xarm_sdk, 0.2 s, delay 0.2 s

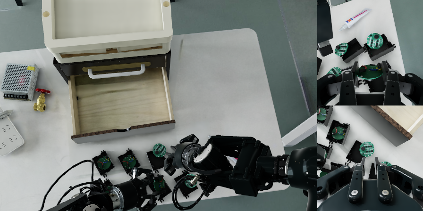R 361 -86 93, 28 29 -91, 71 -71 0, 22. L 272 -41 66, 22 -76 -62, -95 -3 -31, 43. Camera 193 -29 1048, 32 -3 -95, -10 -100 0
right.set_servo_cartesian([360.7, -86.1, 92.8, -179.7, -23.9, 45.0])
right.set_gripper_position(212)
left.set_servo_cartesian([271.8, -41.5, 65.9, -153.5, -46.5, -108.2])
left.set_gripper_position(416)

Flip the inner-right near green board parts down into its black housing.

right.set_servo_cartesian([360.6, -85.6, 93.1, -179.6, -24.0, 45.0])
right.set_gripper_position(221)
left.set_servo_cartesian([267.7, -44.6, 42.4, -180.3, -52.8, -74.2])
left.set_gripper_position(309)
